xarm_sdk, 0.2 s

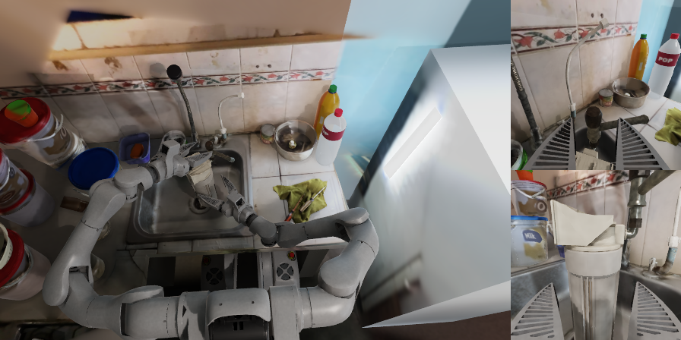R 543 127 72, 73 66 -17, 67 -74 1, 117. L 595 137 271, 67 -57 -47, -65 -76 0, 63. Camera -94 -47 1230, 52 -1 -85, -6 -100 -2
right.set_servo_cartesian([543.2, 127.1, 71.9, 176.2, -80.2, 45.9])
right.set_gripper_position(825)
left.set_servo_cartesian([595.5, 136.5, 271.4, 180.0, -62.0, -40.2])
left.set_gripper_position(449)

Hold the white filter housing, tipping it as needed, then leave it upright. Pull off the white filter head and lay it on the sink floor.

right.set_servo_cartesian([551.8, 135.7, 67.8, 177.1, -80.0, 44.8])
right.set_gripper_position(829)
left.set_servo_cartesian([599.5, 137.6, 271.3, 180.1, -62.1, -39.8])
left.set_gripper_position(445)
